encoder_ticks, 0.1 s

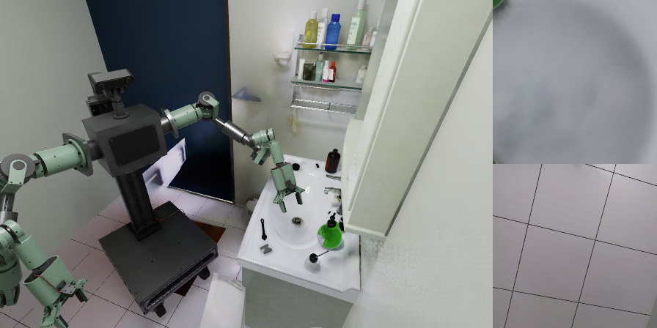R joints 128 -60 -71 -118 46 142 -15, 507 -447 103, 29 3 -96, 63 -76 16, 75. L joints 30 65 -61 -93 -41 102 -33, 740 360 155, 49 -8 -87, -27 -96 -6, 75. Torso joints 507. Base. Camera 1150 -342 927, -58 59 -56, 71 70 0
3510,1366,1238,708,2572,3662,1874,75,2394,2788,1359,985,1585,3206,1677,75,507,0,0,2048

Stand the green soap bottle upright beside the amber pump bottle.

3510,1366,1238,708,2572,3662,1874,75,2421,2776,1344,982,1686,3135,1606,75,507,0,0,2048
